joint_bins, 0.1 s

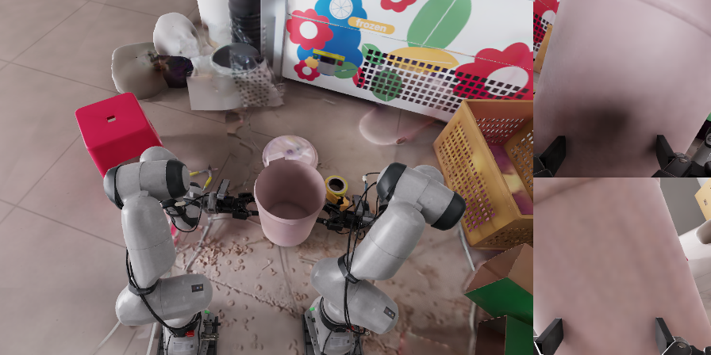R joints -38 36 -1 -136 63 81 -147, 366 -232 148, 21 97 9, 88 -15 -45, 89. L joints 10 39 -8 -130 -79 89 143, 401 -10 143, -12 -99 7, -90 14 42, 89. Camera -186 2 1274, 54 -3 -84, -3 -100 2

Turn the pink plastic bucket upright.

126 128 126 129 125 126 129 255 129 128 129 128 131 126 127 255
